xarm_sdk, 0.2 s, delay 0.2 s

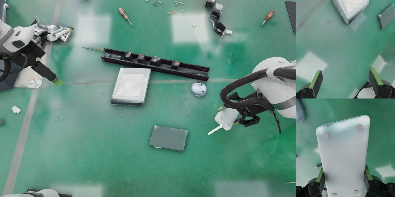R 442 -318 98, -12 47 -87, -56 -76 -33, 73. L 437 351 224, -12 -48 -87, -48 -74 47, 91. Camera 120 -39 851, 43 6 -90, 15 -99 0
right.set_servo_cartesian([441.7, -317.9, 98.4, -159.1, 21.1, -28.7])
right.set_gripper_position(681)
left.set_servo_cartesian([436.6, 351.2, 224.3, 151.4, -8.0, -28.5])
left.set_gripper_position(850)

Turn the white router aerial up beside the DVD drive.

right.set_servo_cartesian([438.3, -250.5, 128.7, -141.3, 20.2, -19.4])
right.set_gripper_position(308)
left.set_servo_cartesian([452.3, 283.3, 220.8, 135.7, -8.2, -21.3])
left.set_gripper_position(847)
